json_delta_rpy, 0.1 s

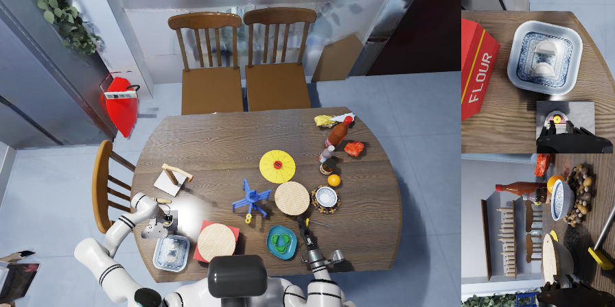R 285 -311 66, 97 20 -11, -11 -3 -99, 18. L 318 293 62, 0 0 -100, 2 100 0, 26. Camera 71 -10 1302, 42 -1 -91, -5 -100 -2

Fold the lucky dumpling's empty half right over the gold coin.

{"left": {"grip": 0.47}}
